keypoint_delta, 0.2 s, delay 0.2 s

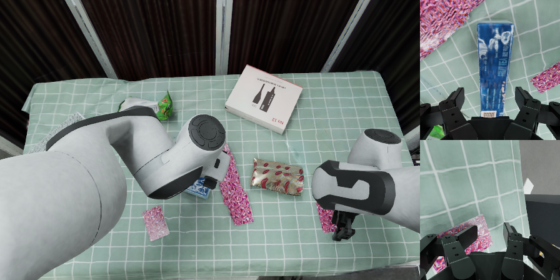R 340 858 99, -3 89 -46, -19 -46 -87, 40. L -89 786 242, -25 97 8, -32 0 -95, 72. Camera 878, -1 92 39, 100 1 0

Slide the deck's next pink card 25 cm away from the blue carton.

R507503498503501501506495493 L499500498498499496501500504
